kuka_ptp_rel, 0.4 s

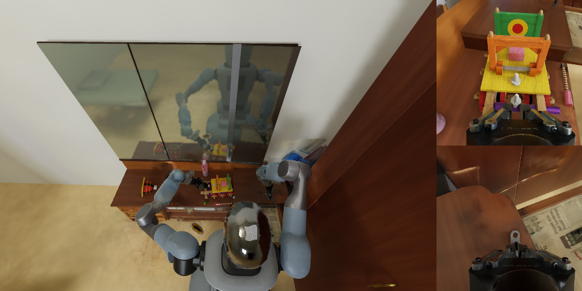R joints 56 81 -141 84 -91 35 33, 460 -300 96, -13 -29 -95, -93 37 2, 6. L joints 11 -43 30 -65 -27 6 64, 544 180 76, 10 -71 -69, -99 -17 3, 16. Camera -124 76 1340, 66 2 -75, 3 -100 0

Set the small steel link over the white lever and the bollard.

R: PTP_REL {A1 2.52, A2 0.05, A3 -0.28, A4 1.01, A5 -0.51, A6 0.07, A7 1.62}
R: GRIP(0.0)
L: GRIP(0.0)
